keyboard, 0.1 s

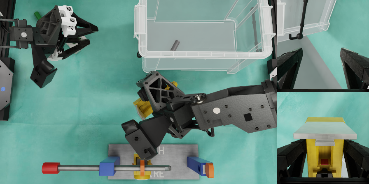R 26 565 81, -38 90 21, -54 -40 74, 44. L -130 545 245, 79 58 21, -52 81 -27, 50. Camera 687, -1 98 19, 100 1 0

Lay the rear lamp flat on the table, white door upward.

R> d3 f5 s1 k2 e3 x12 L> a5 f3 w4 i1 j4 x4
